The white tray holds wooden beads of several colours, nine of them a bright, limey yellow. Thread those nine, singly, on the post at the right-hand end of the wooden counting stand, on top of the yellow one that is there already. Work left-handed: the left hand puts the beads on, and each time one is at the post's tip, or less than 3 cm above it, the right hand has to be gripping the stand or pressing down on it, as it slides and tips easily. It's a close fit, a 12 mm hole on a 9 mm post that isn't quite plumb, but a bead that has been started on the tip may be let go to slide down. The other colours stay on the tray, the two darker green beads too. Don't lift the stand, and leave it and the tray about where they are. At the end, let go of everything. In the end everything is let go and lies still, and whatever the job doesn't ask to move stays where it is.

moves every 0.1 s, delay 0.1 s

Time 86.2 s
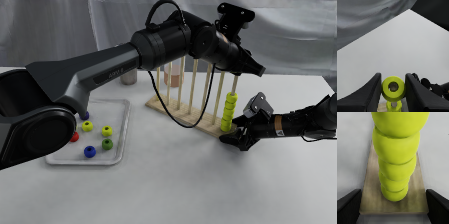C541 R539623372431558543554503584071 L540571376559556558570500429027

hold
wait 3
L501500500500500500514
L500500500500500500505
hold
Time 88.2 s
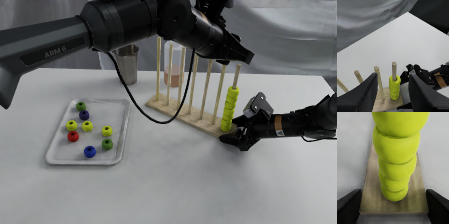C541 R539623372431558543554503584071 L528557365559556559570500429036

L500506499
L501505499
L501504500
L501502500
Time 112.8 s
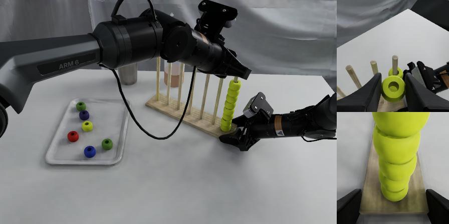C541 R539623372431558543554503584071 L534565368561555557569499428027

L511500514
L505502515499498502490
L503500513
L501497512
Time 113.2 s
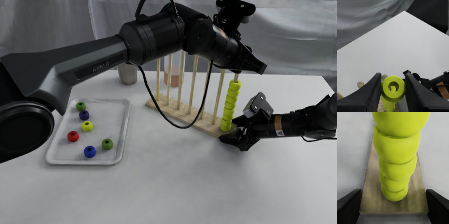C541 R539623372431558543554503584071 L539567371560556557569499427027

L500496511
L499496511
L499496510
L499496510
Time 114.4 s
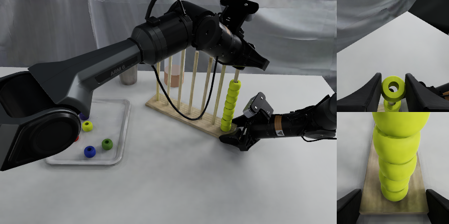C541 R539623372431558543554503584071 L540568376559557557570499429027

L499495500
L500496500
L500496500
L500498500
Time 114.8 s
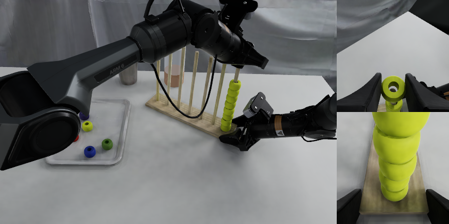C541 R539623372431558543554503584071 L540567376559557557570499429027

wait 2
L500502500
L500504500
L500507500
L501509501
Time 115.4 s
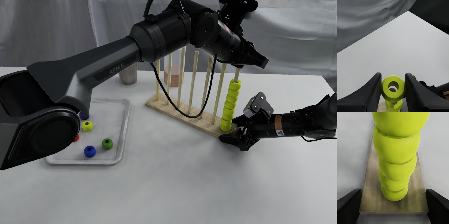C541 R539623372431558543554503584071 L540568376559558557570499429027

L501509501
L502508501
L502507501
L501506501
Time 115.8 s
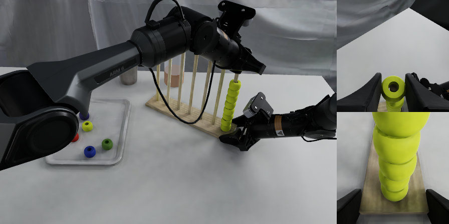C541 R539623372431558543554503584071 L540572376558558557570499429027

L501503500
hold
hold
hold
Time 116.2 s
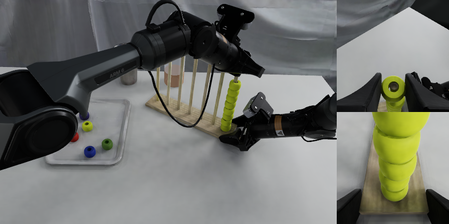C541 R539623372431558543554503584071 L540573376559558557570499429027

L501499500501500499514
L501499500501500499505
hold
hold
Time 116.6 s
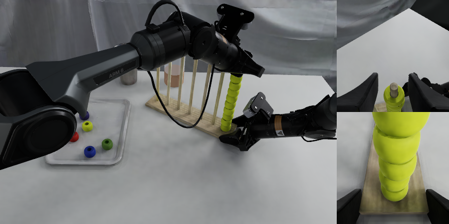C541 R539623372431558543554503584071 L540572376559557557570499429034

hold
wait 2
L496494495
L492486491
L479475479500500500505
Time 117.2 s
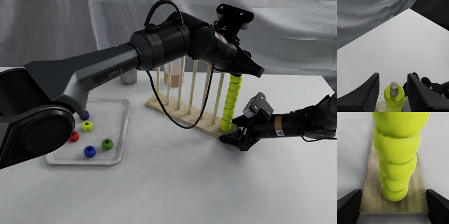C541 R539623372431558543554503584071 L539571375559557558570500429032

L468466468500500500505
L461462461
L460460459
L474474473
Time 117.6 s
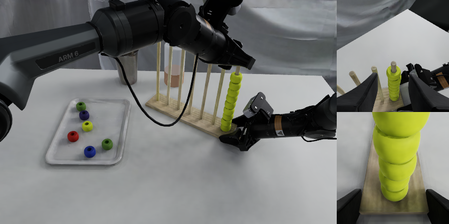C541 R539623372431558543554503584071 L529560365559557558570500429036

L488489487
L496502497
L499509499
L500507500
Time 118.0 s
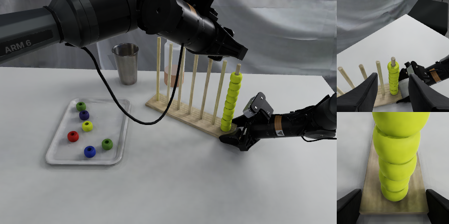C541 R539623372431558543554503584071 L524554361560555558570500429036

L500504500
L500502500
L500502500
hold
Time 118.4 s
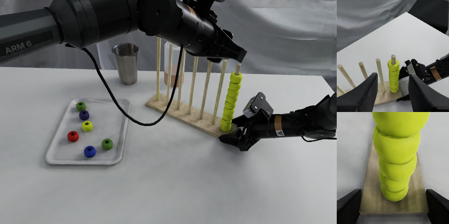C541 R539623372431558543554503584071 L523554360559556558570500429036

hold
hold
hold
hold
hold
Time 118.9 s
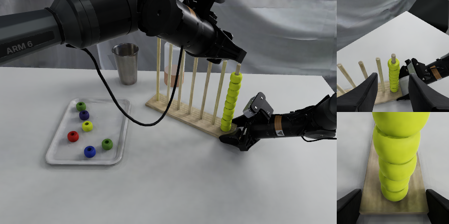C541 R539623372431558543554503584071 L523555360559556558570500429036

hold
L497501505501498500500
L486507517502495501500
L470515535505491502500
L451524553508486504500
L433531565510483505500
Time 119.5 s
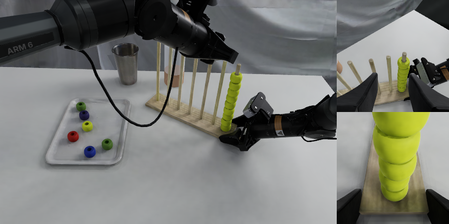C541 R539623372431558543554503584071 L516559369553556564576504435036

L419537568512483506500
L410542563512485507500
L406547551510489507500
L406552536507493507500
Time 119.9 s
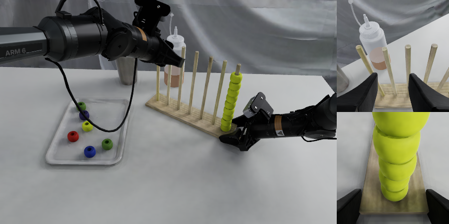C541 R539623372431558543554503584071 L487574390534552579586518451036

L411556519504498505500
L419559501500501502500
L431561484495505499500
L445559469491507496500
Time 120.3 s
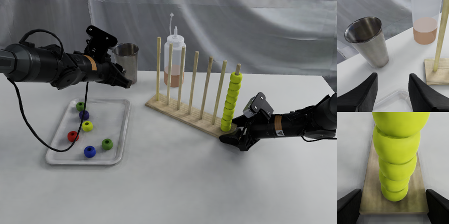C541 R539623372431558543554503584071 L457594393529553580586522454036

L458555459488508492500
L470547454488508490500
L481538454488507489500
L489527460490506490500
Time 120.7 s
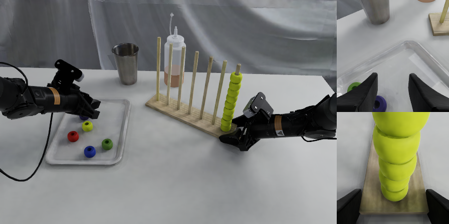C541 R539623372431558543554503584071 L444608381538560571584510447036

L495516472493504492500
L499508484496502495500
L502503493499501497500
L502501496
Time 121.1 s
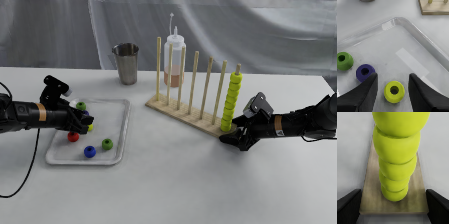C541 R539623372431558543554503584071 L442613373544562565582500443036

L501501497
L501501497
L501501498
hold
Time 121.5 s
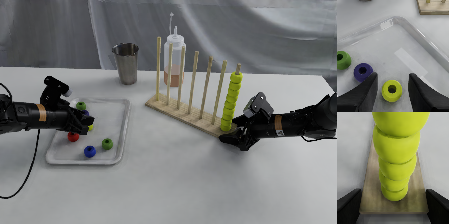C541 R539623372431558543554503584071 L442614372545562564582499443036

hold
hold
hold
hold
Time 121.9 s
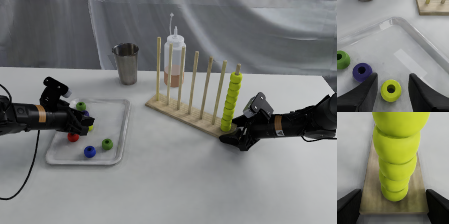C541 R539623372431558543554503584071 L442614372545561564582499443036

L500505501
L500509503
L500508502
L500507502
L500506502
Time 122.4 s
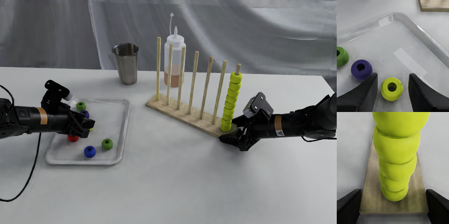C541 R539623372431558543554503584071 L442617372545562564582498443036

L500508502
L500508501
L500508501
L500508501
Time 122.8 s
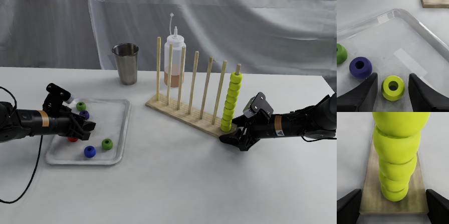C541 R539623372431558543554503584071 L442619373545562564582498443036

L500505501
L501503500
hold
hold
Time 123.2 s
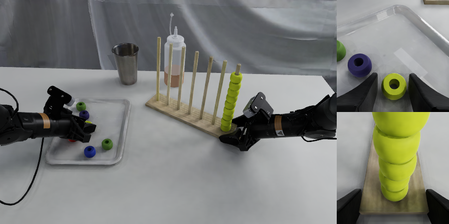C541 R539623372431558543554503584071 L442621373545562564582499443036

hold
hold
L501500500500500500475
L501500500499500500475
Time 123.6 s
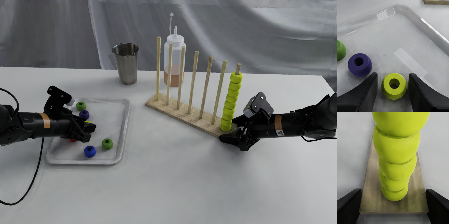C541 R539623372431558543554503584071 L442621373545562565583499444027

L500500500500500500485
L500500500500500500485
L500500500500500500485
L500480500
L500460500
L514461499501500500490
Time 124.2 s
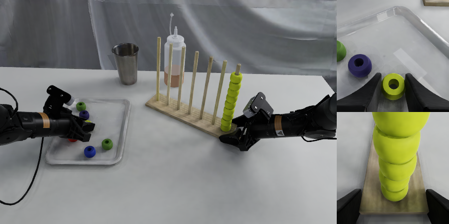C541 R539623372431558543554503584071 L442617372546562564583497444027

L528472500503500500490
L538484500504500500490
L528490501503499500490
L527489500503498500490
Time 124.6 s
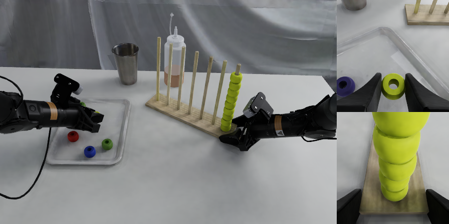C541 R539623372431558543554503584071 L453610372548559565582497442027

L530486499503498499490
L536484498504498499490
L526486498503499499490
L531478498504497499490
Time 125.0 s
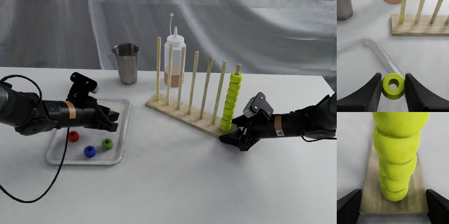C541 R539623372431558543554503584071 L464608370548557566582498443027

L541468499505496499490
L552459498506495498490
L557454498507495497490
L557455497504499498490
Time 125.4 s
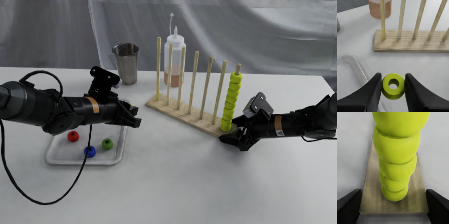C541 R539623372431558543554503584071 L476600369546554570584499446027

L557456496501503499490
L557457494499507500490
L558457493498510501490
L559459492497510502490
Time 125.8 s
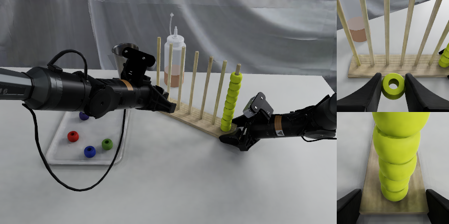C541 R539623372431558543554503584071 L498585368550552569581499442027

L559462492497510503490
L558465492497509503490
L557465493497509504490
L557464497498509503490
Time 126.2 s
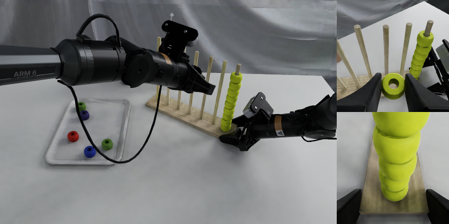C541 R539623372431558543554503584071 L519573367556555561574499433027

L557464500500508502490
L541477507500505501490
L525491511
L514500512
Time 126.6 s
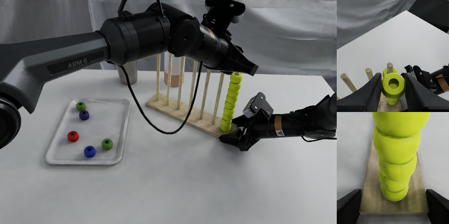C541 R539623372431558543554503584071 L535565368560556557569499428027

L508501513500499501490
L505499512
L503496510
L502494510
